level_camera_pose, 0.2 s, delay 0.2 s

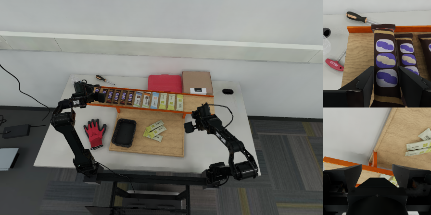R 234 960 440, -12 90 41, -96 0 -27, 64. L -431 997 676, 7 72 69, 100 0 -10, 28. Camera 1213, 2 86 50, 100 -3 0
R559740360488590541404500473064 L392749419507572569600500490028

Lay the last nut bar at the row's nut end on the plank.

L391751420507571570600499490013
